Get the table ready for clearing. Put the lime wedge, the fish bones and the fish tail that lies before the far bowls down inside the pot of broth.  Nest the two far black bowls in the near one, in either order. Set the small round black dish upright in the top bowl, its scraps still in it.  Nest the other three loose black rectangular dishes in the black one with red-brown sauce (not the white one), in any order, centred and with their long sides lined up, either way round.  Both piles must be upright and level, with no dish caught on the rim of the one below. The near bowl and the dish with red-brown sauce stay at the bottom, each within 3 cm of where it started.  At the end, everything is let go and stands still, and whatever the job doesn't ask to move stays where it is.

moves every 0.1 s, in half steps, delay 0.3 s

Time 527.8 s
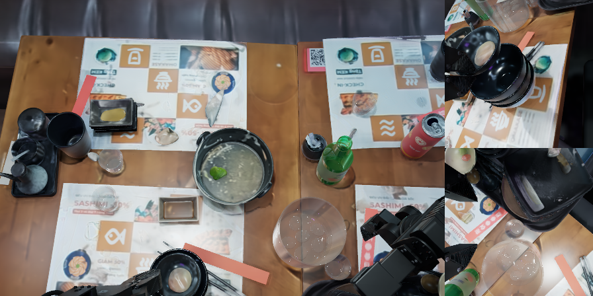C570 R570712281500600500434500575059e644647233 L472729270541582540411545500006e386646193

L503536495
L503536495496498503495
L503532495
L505526495
L501516496500502498514
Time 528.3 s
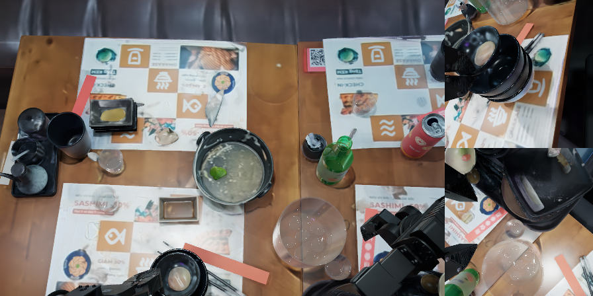C570 R570712281500600500434500575059e644647233 L471734271538583541409542499006e385647197

L502506498500502500508
L500504498500500500506
hold
hold
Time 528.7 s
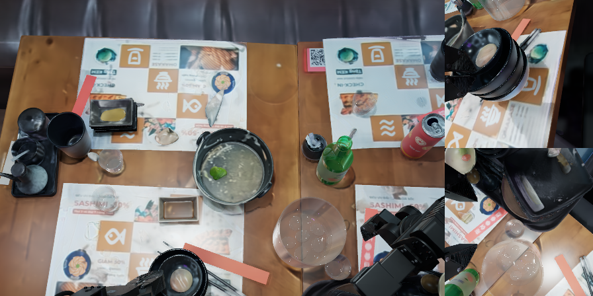C570 R570712281500600500434500575059e644647233 L472738271538583540409542499010e384648201

hold
hold
hold
hold
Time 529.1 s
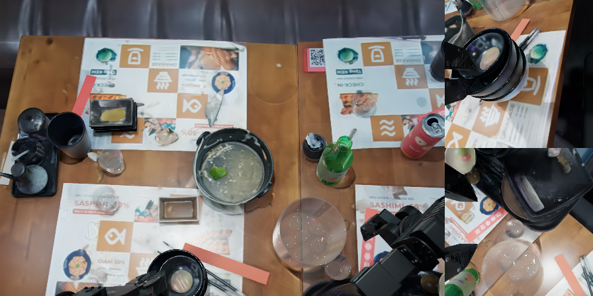C570 R570712281500600500434500575059e644647233 L472739271538583540409542499013e385648200

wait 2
L490478497
L479456493
L483470551493486505540
L491500604483472509540
L501518633481470509539
L504528637479470509521
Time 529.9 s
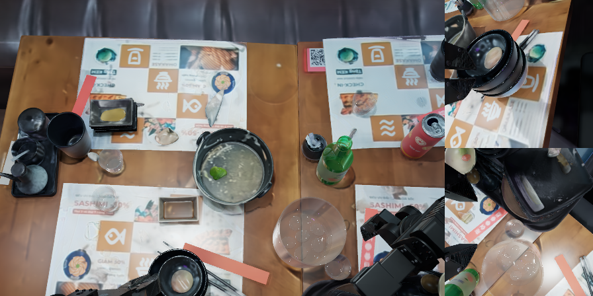C570 R570712281500600500434500575059e644647233 L469735270536585538409541494018e386647199

L504530639479470509510
L504528639481468511500
L504528639481468511500
L506530639479468509500
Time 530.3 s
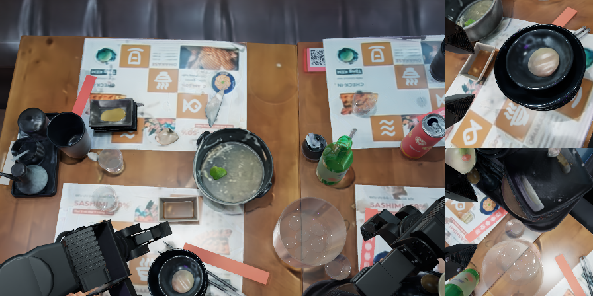C570 R570712281500600500434500575059e644647233 L468740294522593529411532466059e386649233

L502530641479466509500
L504530641479466509500
L505530631479468507500
L506530624481470507500
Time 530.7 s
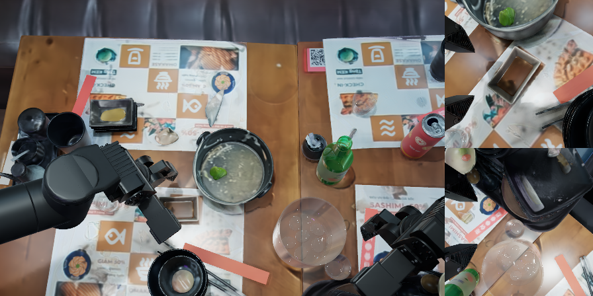C570 R570712281500600500434500575059e644647233 L468747322509598517421518441061e400648263

L502522595487478506500
L505514564492484503500
L502508530496492501500
L507502509
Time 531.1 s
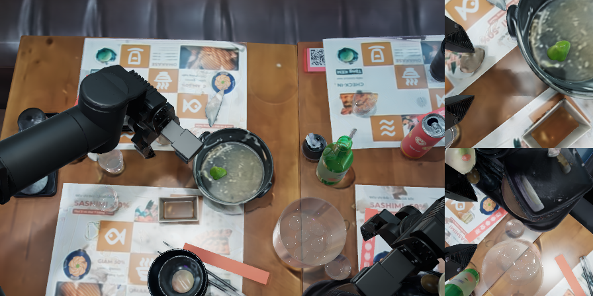C570 R570712281500600500434500575059e644647233 L468754346501600503435503424061e420653280

L506498501
L508498501
L508498501
L508498501
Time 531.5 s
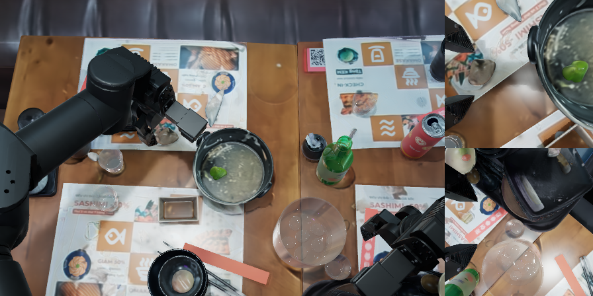C570 R570712281500600500434500575059e644647233 L467755352500600500440500420061e429656284

L506498501
hold
hold
hold
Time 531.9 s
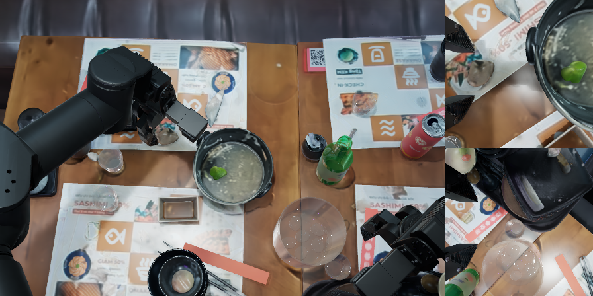C570 R570712281500600500434500575059e644647233 L468755352500600500439500420061e429656284

L500520500
L500540500
L497548496
L495544497
L495526497
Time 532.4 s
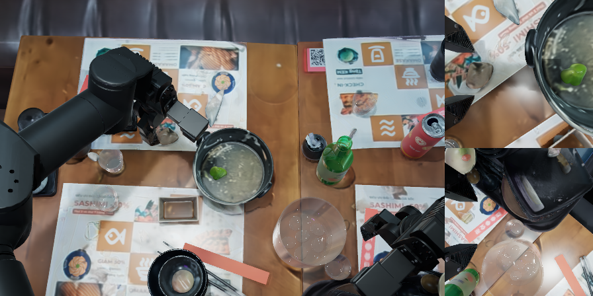C570 R570712281500600500434500575059e644647233 L469757353501600500439501420061e430657285

L497510496
hold
hold
L498504500
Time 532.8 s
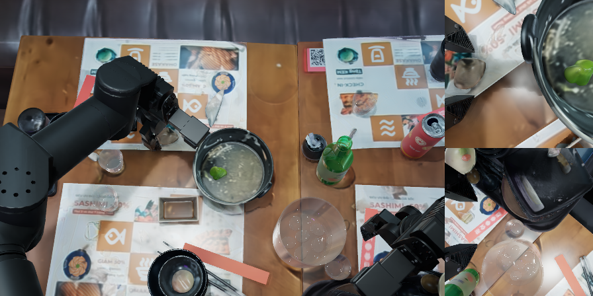C570 R570712281500600500434500575059e644647233 L468764352501600500439500420061e432661285

L498506500
L498508500
L498506500
L498506498
L498506498
L498508498
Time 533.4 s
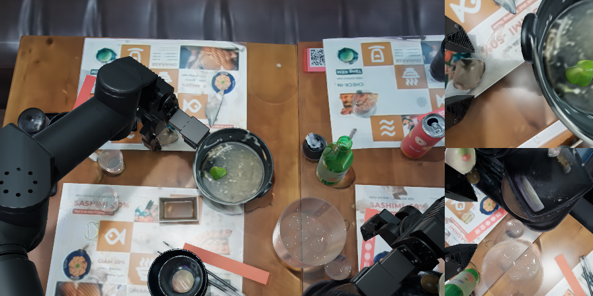C570 R570712281500600500434500575059e644647233 L468765352501600500439500420061e433661285

L500500500
hold
hold
hold
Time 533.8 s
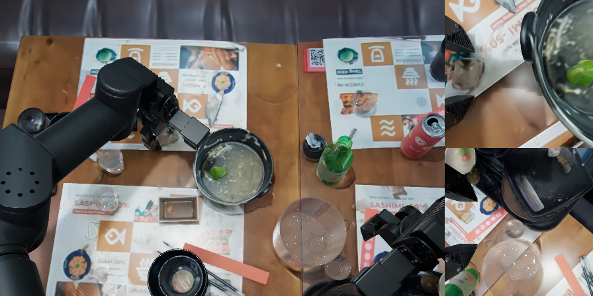C570 R570712281500600500434500575059e644647233 L468765352501600500439500420061e433661285

L500500500500500500460
L498500500500500500460
L500502502502500500460
L500502498500500500460
L498502498500500500460
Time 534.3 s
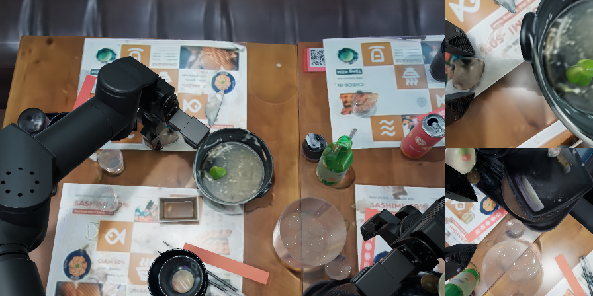C570 R570712281500600500434500575059e644647233 L468765352500600500439500421048e433661285

L500502498500500500460
hold
hold
hold
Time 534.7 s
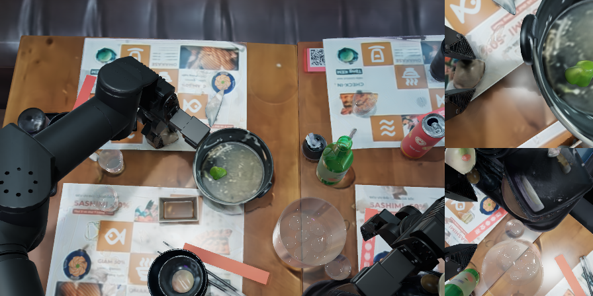C570 R570712281500600500434500575059e644647233 L469764352500600500439500420043e433661285

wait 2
L500480498
L500456498
L517416493
L538392484
L569390472
